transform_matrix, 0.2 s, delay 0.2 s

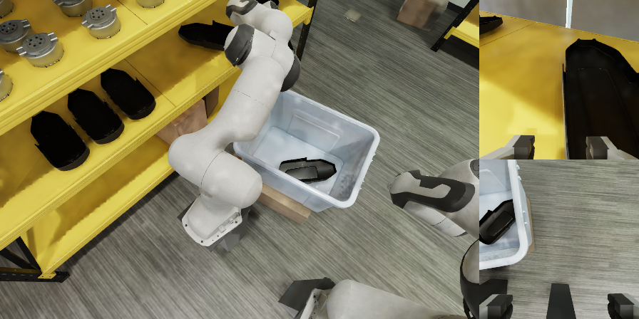R 383 -215 557, 0 0 -100, 8 -100 0, 76. L 557 754 488, -32 62 -71, 89 46 -1, 39. Camera -146 26 1377, 31 29 -91, 68 -73 0
right matrix: 0.997 0.080 0.002 0.383 0.080 -0.997 -0.002 -0.215 0.001 0.002 -1.000 0.557; gripper: 0.076
left matrix: -0.322 0.890 -0.324 0.557 0.638 0.457 0.620 0.754 0.699 -0.007 -0.715 0.488; gripper: 0.039

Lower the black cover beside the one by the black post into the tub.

right matrix: 0.997 0.080 0.002 0.383 0.080 -0.997 -0.002 -0.215 0.002 0.003 -1.000 0.556
left matrix: -0.329 0.889 -0.318 0.564 0.630 0.457 0.628 0.753 0.704 0.006 -0.710 0.483
